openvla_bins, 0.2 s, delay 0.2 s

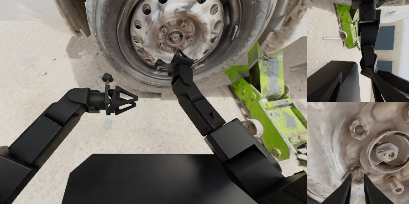R 105 -208 582, -1 -87 49, 32 -47 -83, 20. L -68 -1 467, 96 2 27, 25 -43 -87, 49. Base. Camera 761, 0 -50 -87

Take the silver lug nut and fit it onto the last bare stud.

128 128 128 128 103 141 33 128 128 128 128 128 128 128 128 128 128
